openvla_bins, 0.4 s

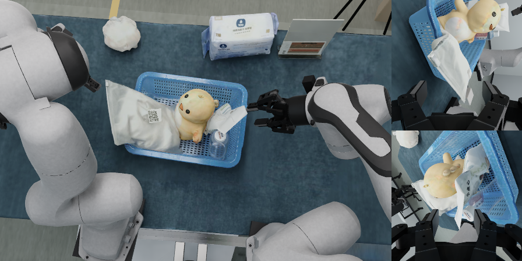R 162 -41 1101, -78 7 62, 48 70 53, 45. L -292 -126 1197, 77 57 30, 34 3 -94, 70. Camera 1288, 0 -29 -96

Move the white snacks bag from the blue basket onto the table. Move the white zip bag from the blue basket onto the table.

128 128 128 128 128 128 135 128 130 137 115 130 116 210
